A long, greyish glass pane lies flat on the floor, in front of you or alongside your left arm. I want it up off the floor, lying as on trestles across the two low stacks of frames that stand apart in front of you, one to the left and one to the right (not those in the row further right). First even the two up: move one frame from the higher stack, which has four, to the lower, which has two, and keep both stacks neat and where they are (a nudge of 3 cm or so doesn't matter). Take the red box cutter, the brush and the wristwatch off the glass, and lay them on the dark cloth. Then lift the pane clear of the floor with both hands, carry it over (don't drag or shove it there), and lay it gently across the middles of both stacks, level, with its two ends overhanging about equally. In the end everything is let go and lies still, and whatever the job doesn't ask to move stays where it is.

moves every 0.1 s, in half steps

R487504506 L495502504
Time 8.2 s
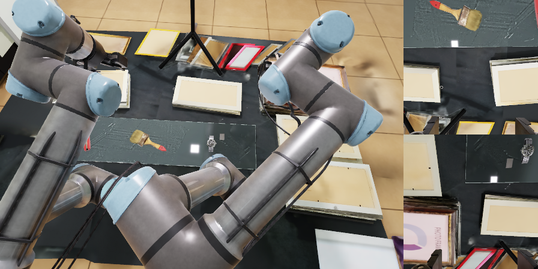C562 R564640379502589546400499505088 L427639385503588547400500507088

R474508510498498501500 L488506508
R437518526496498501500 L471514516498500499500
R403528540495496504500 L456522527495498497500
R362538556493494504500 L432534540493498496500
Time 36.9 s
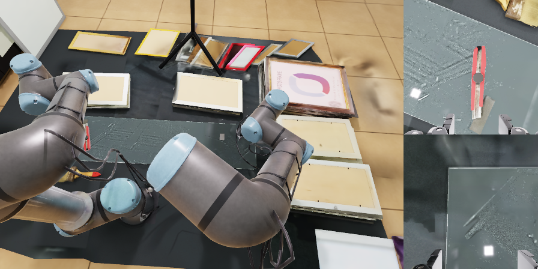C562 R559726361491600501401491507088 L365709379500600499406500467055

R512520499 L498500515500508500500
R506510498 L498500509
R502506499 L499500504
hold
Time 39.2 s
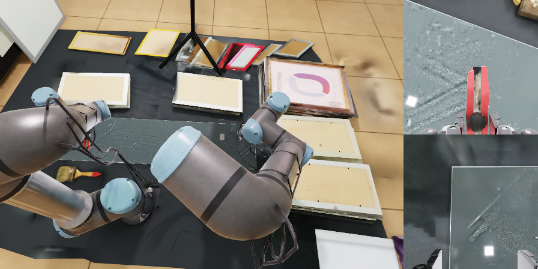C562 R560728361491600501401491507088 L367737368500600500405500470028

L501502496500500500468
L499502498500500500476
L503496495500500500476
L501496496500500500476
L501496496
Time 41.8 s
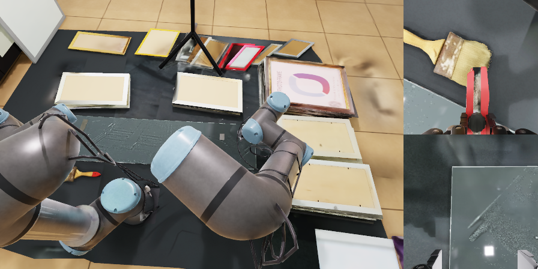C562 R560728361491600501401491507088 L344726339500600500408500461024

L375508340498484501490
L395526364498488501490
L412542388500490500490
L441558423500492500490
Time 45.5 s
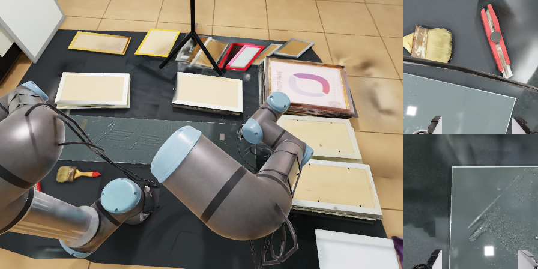C562 R560728361491600501401491507088 L329712350505600500401505487083

L503544684502552491506
L479574639500538494500
L461598603501528496500
L456594565499516498500
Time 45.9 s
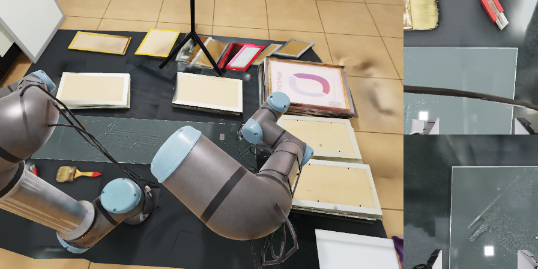C562 R560728361491600501401491507088 L327720368508600500400508505087

L459584539499510498500
L471560521
L482538509
L489522505
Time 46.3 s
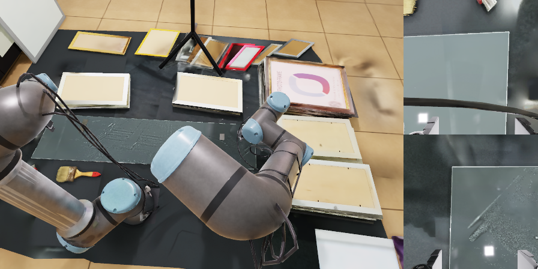C562 R560728361491600501401491507088 L323728371508600499401508508087

L494512502
L498506501
hold
hold
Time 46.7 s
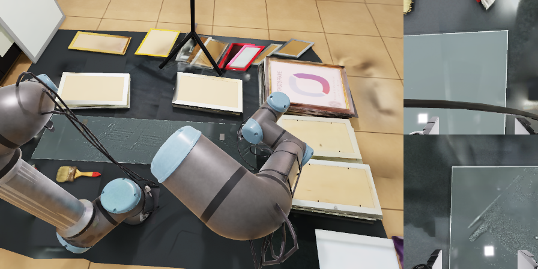C562 R560728361491600501401491507088 L323729371508600499401508508088

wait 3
R500506500 L500506500
R498514501 L500512500
R499536502 L498534499
R497554503 L498552499
R497562503 L499562496
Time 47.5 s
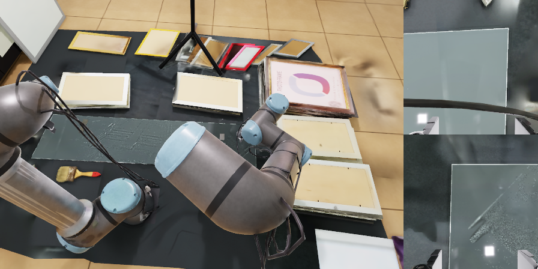C562 R560731361491600501401491507088 L323731372508600499401508508088

R496564501 L499566498
R498554501 L499556498
R498542499 L499546498
R498530499 L499532498
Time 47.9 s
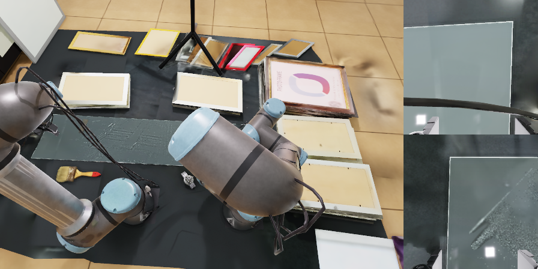C562 R560738362491600501401491507088 L322738371508600499401508508088

R498522499 L501524498
R498514501 L501516498
R500510500 L502510499
R500506500 L502506499
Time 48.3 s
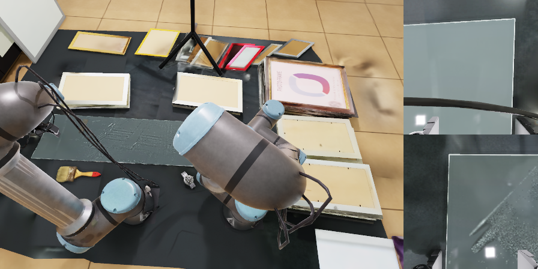C562 R560740362491600501401491507088 L322741371508600499401508508088

hold
hold
R499504498
R499504498 L500504500
R500504500
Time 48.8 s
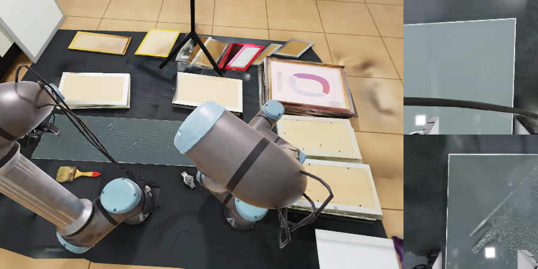C562 R560741362491600501401491507088 L322741371508600499401508508088

hold
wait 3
R500502500 L500502500
L500504500
hold
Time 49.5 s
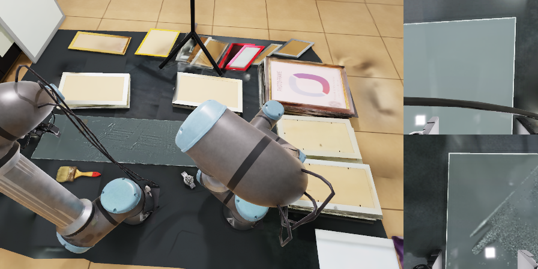C562 R560741362491600501401491507088 L322742371508600499401508508088

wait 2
L501502498
L501502498
L501502498
L501502498
L501502498
R498500499 L501500498
R498496499 L501498498
R496496499 L503498497
R494496500 L506498498
R494498500 L510498497
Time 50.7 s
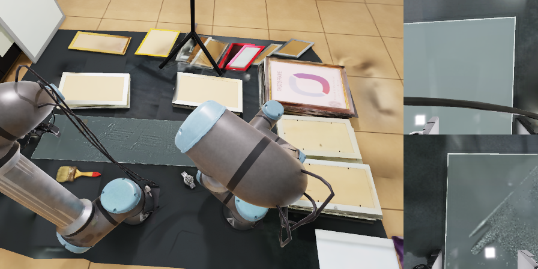C562 R560741361491600501401491507088 L322742372508600499401508508088

R492498500 L512498497
R492498500 L512498499
R492498500 L512498499
R492500500 L508498500
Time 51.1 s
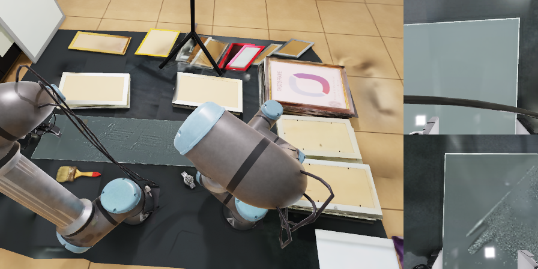C562 R559741362491600501401491507088 L323742371508600499401508508088

R494500500 L506498500
L504498501
L504498501
L504498501
L504498501
L504498501
L504498501
L504498501
L504498501
L506498500
R496500499 L506498500
R496500499 L506498500
R496500499 L506498500
R494496500 L506496500
R494494500 L506492500
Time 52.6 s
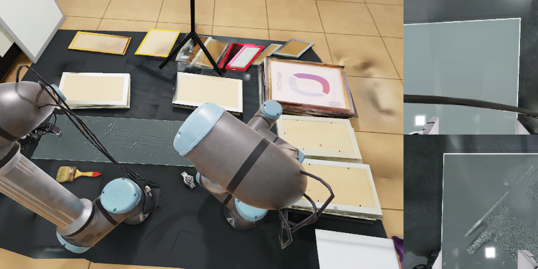C562 R559741362491600501401491507088 L324742371508600499401508508088

R494488500 L507488502
R494486500 L507482502
R494482500 L507478502
R494478500 L507476502
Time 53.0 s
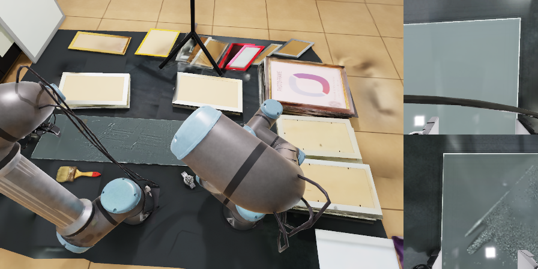C562 R559739362492600501401491507088 L324740371508600499401508508088

R494480500 L507476502
R494482500 L507478502
R494488500 L507484502
R494492500 L507488502
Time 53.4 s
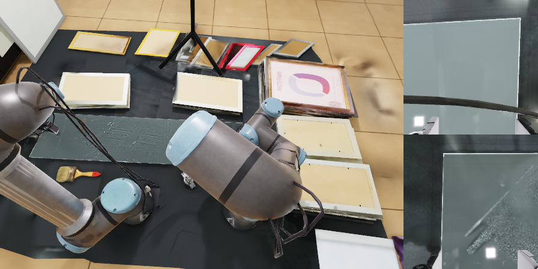C562 R559737362492600501401492507088 L324738371508600499401508508088

R494496500 L505492503
R494498500 L505494503
R494498500 L505496503
R494500500 L505496503
R494500500 L505496503
R494500500 L505496503
R494500500 L505496503
R494500500 L505496503
R494500500 L505496503
R494500500 L507496502
R494500500 L507496502
R494500500 L507496502
R494490500 L507486502
R494480500 L507478502
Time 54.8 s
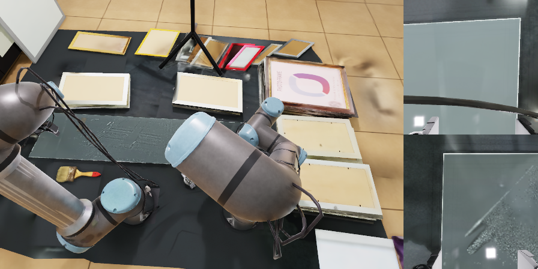C562 R559736362492600501401491507088 L324737371508600499401508508088

R494456500 L507454502
R494436500 L505434503
R494420502 L505418505
R493412506 L505408509
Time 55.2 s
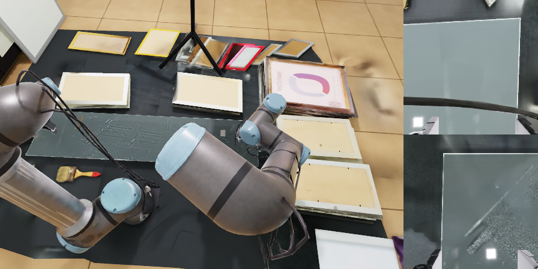C562 R559730362491600501401491507088 L324731371508600499401508508088

R494426516 L505424519
R494446529 L504442530
R492464538 L504460536
R492476544 L504472543
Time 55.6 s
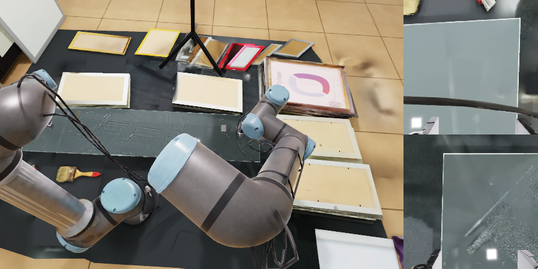C562 R559723364491600501401491507088 L323724373508600499401508508088

R491482548 L504478545
R491486548 L505484546
R492488546 L506486542
R492492546 L506490544
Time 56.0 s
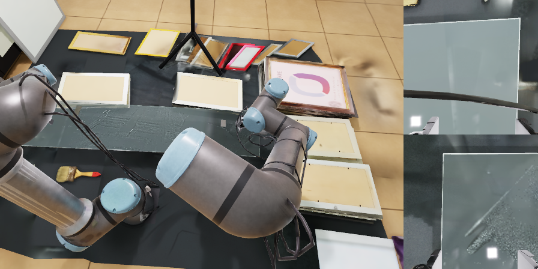C562 R558721369491600501401491507088 L323722378508600499401508508088

R492496546 L506494544
R491498548 L507496546501498498500
R491498550 L505498546
R491500550 L505498548
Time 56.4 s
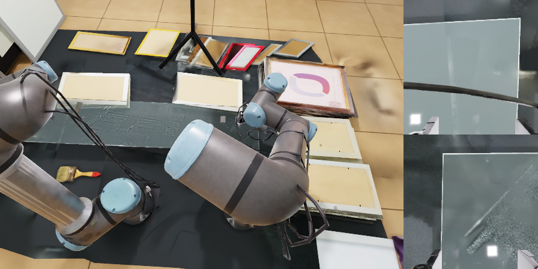C562 R558721375492600501401492507088 L323721383508600499401508507088

R490500553500498500500 L505498548
R491500550 L505500548
R491500550 L505500548
R491500550 L507500548
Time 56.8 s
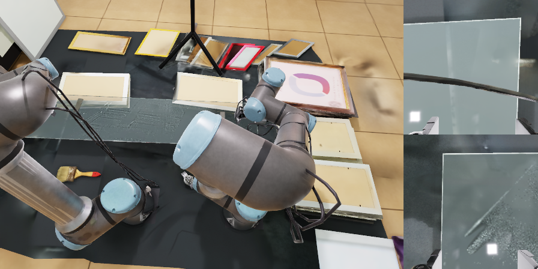C562 R558721381492600501401492507088 L323722389508600499401508507088

R491500550 L505500548
R491500550 L505498548
R491500550 L505498548
R491500550 L505498548
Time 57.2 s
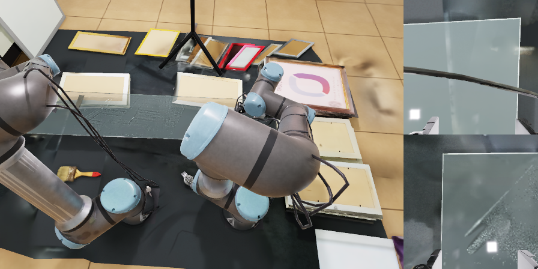C562 R558721387492600501401492507088 L322722394508600499401508507088

R491500550 L507498548
R491500550 L507498548
R491500550 L507498548
R492500552 L505498548
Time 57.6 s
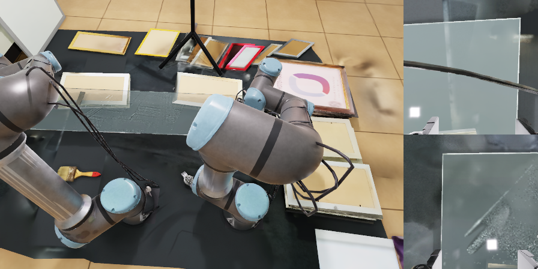C562 R557721393492600500401492507088 L322722399508600499401508507088

R492500552 L505498548500500500500
R492500552 L505498548
R492500552501498502500 L505498548
R490500551 L505498546
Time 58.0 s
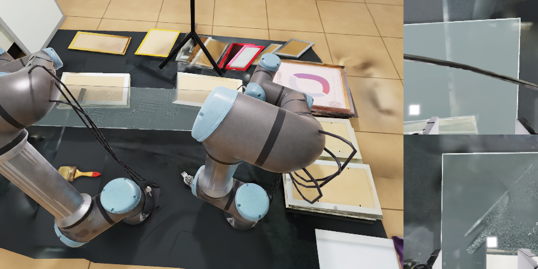C562 R557721399492600500401492507088 L322722404508600499400508506088

R490498551 L505498546
R490498551 L505498548
R490498551 L505498548499498498500
R490500551 L505498548
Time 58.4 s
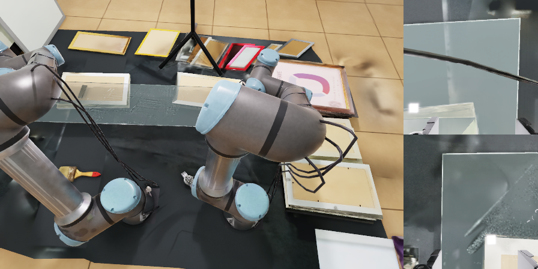C562 R557721404492600500401492506088 L322722409507600499400507506088

R490500551 L505498548
R490500551 L505498548
R490500551 L505498548
R490500551501498502500 L505498548
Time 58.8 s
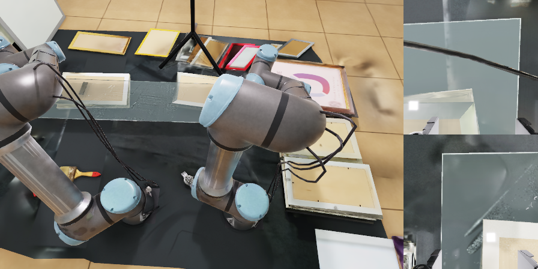C562 R557722411492600500401492506088 L321722415508600499400508505088

R490500551 L507498548
R490498551 L508498550
R490498551 L508498550
R490498551 L508498550
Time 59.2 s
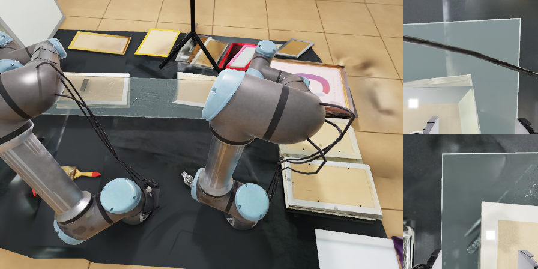C562 R556722417492600500400492506088 L321723420508600499400508505088

R490500551 L508498550
R489500549 L507498548
R488500539 L507498538
R489502534 L508500535
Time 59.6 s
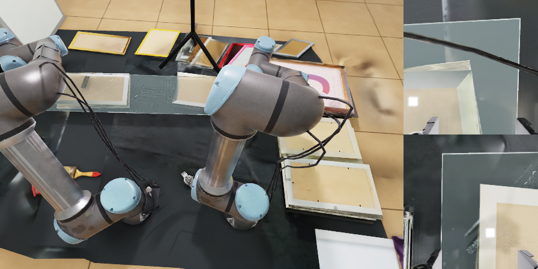C562 R556722422492600500400492506088 L321723425507600499400508505088

R488504532501498502500 L507504533
R488508530 L509506533
R488508530 L509508531
R489508528 L509506531
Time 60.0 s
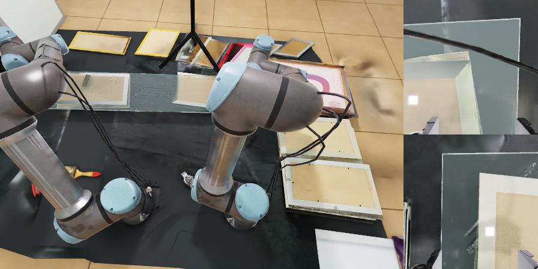C562 R556723426492600500400492505088 L321724428507600499400507505088

R489508528 L510506528
R489508526 L510506526
R490506524 L509504524
R490506522 L509504523
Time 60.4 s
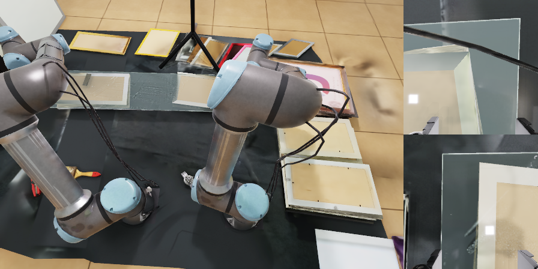C562 R556724429492600500400492505088 L321725431507600499400507505088

R489504520 L510504520
R488504518 L510502520
R490504515 L509502518
R490502515 L509502516
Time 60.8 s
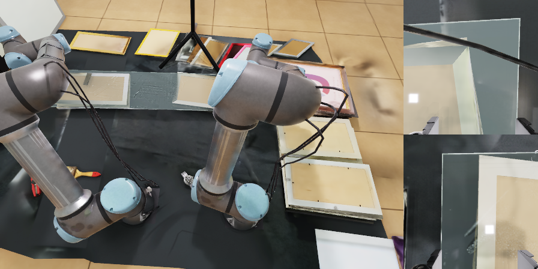C562 R556725430492600500400492505088 L321726432507600499400507505088

R489502513 L511502516
R489502513 L510500514
R489500512 L510500514
R490502507 L510500512
